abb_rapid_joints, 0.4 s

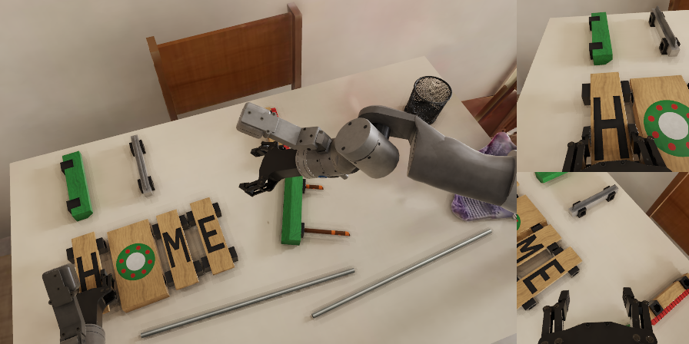R joints 75 58 -86 -107 69 39 3, 502 -100 177, 51 51 -69, 79 -59 15, 66. L joints -70 63 123 -118 -84 -24 57, 443 250 49, 87 3 -50, 3 -100 0, 46. Camera 121 20 811, 50 -18 -85, -33 -94 0
T_ROB_R: MoveAbsJ [75.1,57.5,-86.1,-106.9,69.0,38.6,3.3], vmax, fine, tool0;
T_ROB_R: g_MoveTo 66.0;
T_ROB_L: MoveAbsJ [-70.5,62.6,122.8,-118.3,-83.7,-23.9,57.2], vmax, fine, tool0;
T_ROB_L: g_MoveTo 46.0;

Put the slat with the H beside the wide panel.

T_ROB_R: g_MoveTo 65.9;
T_ROB_L: MoveAbsJ [-69.5,61.5,123.1,-116.9,-83.3,-24.9,56.9], vmax, fine, tool0;
T_ROB_L: g_MoveTo 0.2;
